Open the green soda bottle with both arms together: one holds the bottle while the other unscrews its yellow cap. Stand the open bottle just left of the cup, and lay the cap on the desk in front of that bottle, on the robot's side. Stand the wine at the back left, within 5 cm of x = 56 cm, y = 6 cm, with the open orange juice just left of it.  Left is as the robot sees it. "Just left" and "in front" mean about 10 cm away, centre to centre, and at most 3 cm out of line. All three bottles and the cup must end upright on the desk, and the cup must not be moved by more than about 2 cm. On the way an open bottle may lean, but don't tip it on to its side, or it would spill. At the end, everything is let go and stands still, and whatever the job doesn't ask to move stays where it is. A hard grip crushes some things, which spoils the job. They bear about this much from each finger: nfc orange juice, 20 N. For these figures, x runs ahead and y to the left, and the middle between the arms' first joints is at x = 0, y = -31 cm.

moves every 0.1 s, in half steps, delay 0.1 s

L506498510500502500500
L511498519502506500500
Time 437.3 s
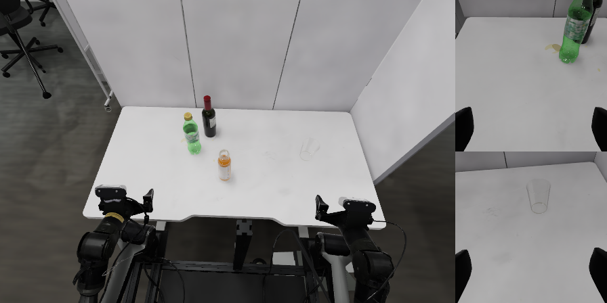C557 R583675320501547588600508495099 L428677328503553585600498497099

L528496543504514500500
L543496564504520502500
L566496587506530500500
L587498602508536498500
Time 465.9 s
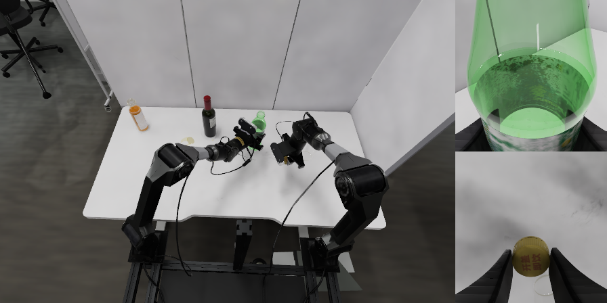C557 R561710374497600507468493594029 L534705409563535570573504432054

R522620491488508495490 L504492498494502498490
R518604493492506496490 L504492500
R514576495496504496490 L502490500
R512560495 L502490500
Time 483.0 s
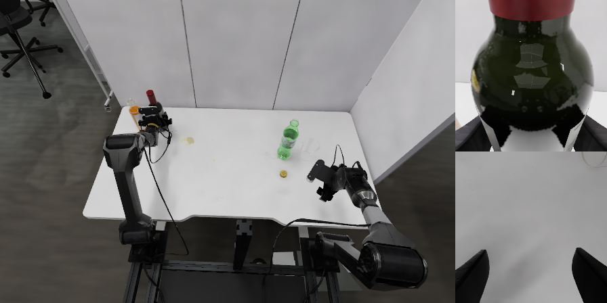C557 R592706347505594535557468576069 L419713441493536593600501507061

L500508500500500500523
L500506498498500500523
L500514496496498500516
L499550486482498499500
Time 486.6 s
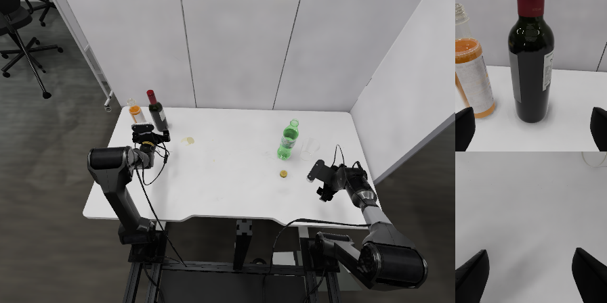C557 R592706347505594535557468576069 L422704413493534594600500508097

hold
hold
hold
hold
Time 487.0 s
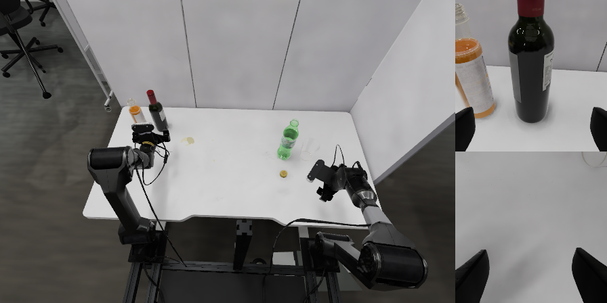C557 R592706347505594535557468576069 L422704413493534594600500508097

done
